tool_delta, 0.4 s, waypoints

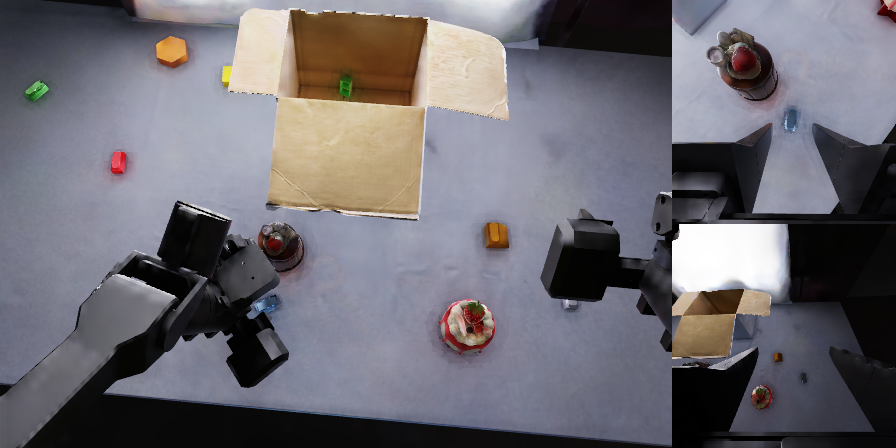R 262 461 182, 6 63 78, 100 2 -9, 85. L -104 702 170, 34 91 24, 57 0 -82, 46. Camera 747, 0 93 37, 100 0 0

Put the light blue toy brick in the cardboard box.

R500500500500500500501 L499501530500499500499
